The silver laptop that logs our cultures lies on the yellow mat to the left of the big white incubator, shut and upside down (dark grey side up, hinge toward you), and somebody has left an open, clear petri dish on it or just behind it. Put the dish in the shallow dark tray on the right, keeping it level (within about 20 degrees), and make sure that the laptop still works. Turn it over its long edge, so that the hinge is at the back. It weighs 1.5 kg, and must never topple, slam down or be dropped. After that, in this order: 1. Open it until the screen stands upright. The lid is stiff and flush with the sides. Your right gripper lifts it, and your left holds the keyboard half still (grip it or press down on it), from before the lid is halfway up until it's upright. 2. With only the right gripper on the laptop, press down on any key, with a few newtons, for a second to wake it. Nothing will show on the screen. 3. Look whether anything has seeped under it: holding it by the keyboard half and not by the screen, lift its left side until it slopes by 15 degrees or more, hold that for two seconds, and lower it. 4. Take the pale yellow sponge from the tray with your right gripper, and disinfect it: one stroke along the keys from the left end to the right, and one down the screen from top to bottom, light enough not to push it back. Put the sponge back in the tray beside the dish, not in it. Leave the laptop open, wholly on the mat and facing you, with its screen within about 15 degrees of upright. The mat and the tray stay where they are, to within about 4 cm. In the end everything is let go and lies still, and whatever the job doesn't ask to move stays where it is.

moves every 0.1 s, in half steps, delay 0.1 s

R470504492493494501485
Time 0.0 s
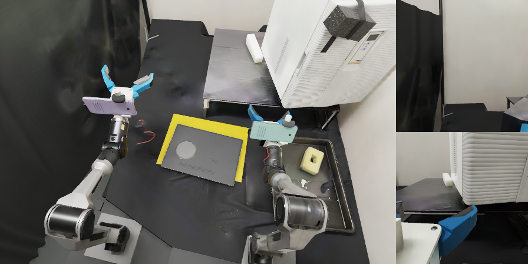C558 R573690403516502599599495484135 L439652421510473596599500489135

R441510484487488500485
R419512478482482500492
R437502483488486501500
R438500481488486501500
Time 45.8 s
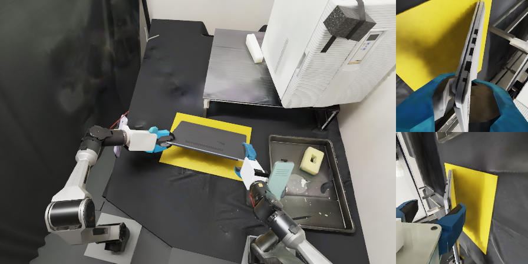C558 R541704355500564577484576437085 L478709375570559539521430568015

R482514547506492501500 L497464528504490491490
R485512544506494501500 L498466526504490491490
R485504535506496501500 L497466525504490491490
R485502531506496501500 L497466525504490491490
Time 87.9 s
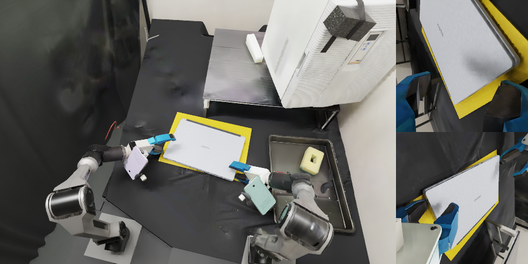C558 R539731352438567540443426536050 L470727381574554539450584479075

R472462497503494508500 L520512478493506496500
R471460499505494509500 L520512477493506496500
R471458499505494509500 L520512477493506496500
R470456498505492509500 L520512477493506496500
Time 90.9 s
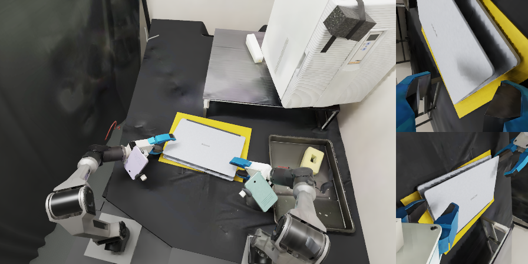C558 R538723352439568540442427536051 L469727382574554540450584479075

R474476494503494508500 L520512477493506496500
R480490495504498511495 L521512475491506496500
R487506494504504511495 L521512475493506496500
R492518494505508512492 L520512477493506496500
R495528496504510511492 L520512477491506496500
R495532497501512507494 L521512475491508496500
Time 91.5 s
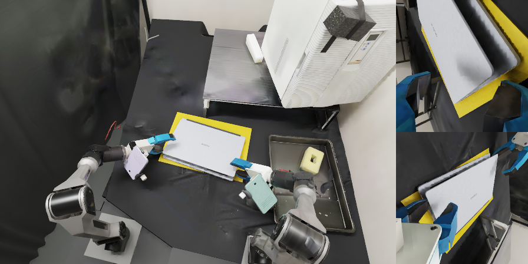C558 R539724352438565544445424536044 L469727382574554540450584479075

R493534496499512506500 L521512475494506495500
R489530499497510505500 L521510475494508495500
R488526501496508503500 L521510475491508496500
R491522500496508498500 L491506482491500496500
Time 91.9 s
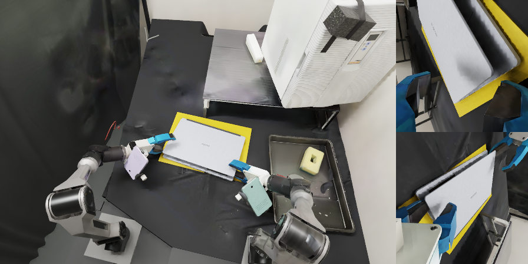C558 R536726352438562548451421537040 L469727382574554540450584479075

R493520501496508498500 L461500492491492496500
R498518499497506496500 L461500492493492496500
R505514498 L448498474491490505500
R510512498 L434492461494490513500
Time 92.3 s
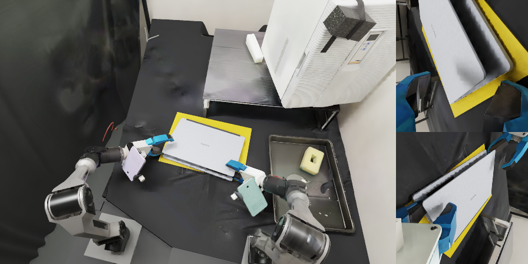C558 R534728353438561549452421539040 L467728380575554539452584474075

R508504488496506498500 L442492440492490521500
R506494478495510502500 L456494431492492525500
R508494479495512502500 L464496456496492522500
R512482488495512506500 L492496471497492525500
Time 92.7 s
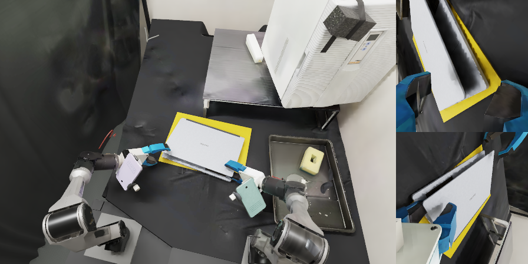C558 R532726351438560550455420540040 L464728366570563534446578468075

R521472499492514507500 L516494481497494530500
R523478503494512504500 L510490498498490526500
R527462513492518507500 L512484512503488526500
R531448522490524511500 L522476524506488528500
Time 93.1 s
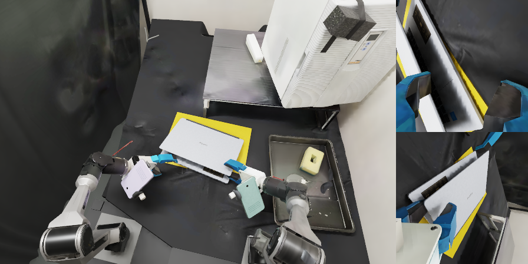C558 R531721350436557551463419545040 L471730354564573523435567464075

R531456522491522509500 L514472536510486521500
R535452528490524511500 L523468536510486521500
R540448536489530513500 L534466535509488522500
R540458533491526509500 L525462544512486517500
